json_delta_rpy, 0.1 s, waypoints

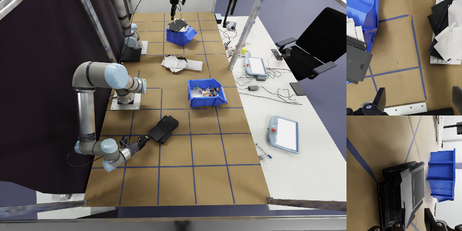R 236 -781 84, 64 67 -38, 26 27 93, 28. L 431 261 369, -9 3 -100, -17 -99 -2, 87. Camera 421 -1131 1018, 0 49 -87, 100 -1 -1

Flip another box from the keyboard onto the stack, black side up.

{"right": {"position": {"x": -6.1, "y": -5.9, "z": 26.0}, "rotation": {"roll": 0.1, "pitch": -0.3, "yaw": 0.5}}}
